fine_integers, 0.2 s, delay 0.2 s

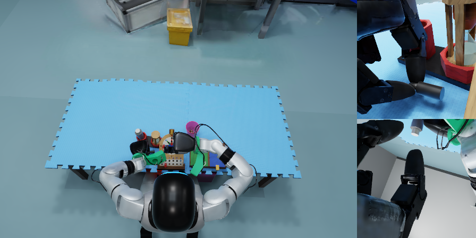R 250 13 226, 33 48 -82, -34 86 37, 23, tips 6 71 125, 3 103 118, -42 46 51. L 324 146 18, 14 -18 -97, -99 0 -14, 4, tips -3 -84 124, -4 -95 120, -46 -48 60. Camera -132 -2 1105, 52 -1 -85, 1 -100 2
24962,1323,22605,-3727,26330,6222,2308,644,7056,12517,320,10312,11841,-4222,4604,5087,32439,14644,1808,21719,-22053,3541,439,-277,-8435,12377,-357,-9539,11986,-4616,-4796,5999

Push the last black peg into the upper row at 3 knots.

25478,1639,21826,-3672,26250,6244,3072,649,7082,12510,325,10292,11835,-4222,4605,5085,31777,14543,5146,19955,-22771,5025,0,-278,-8434,12377,-360,-9550,11991,-4615,-4796,5996
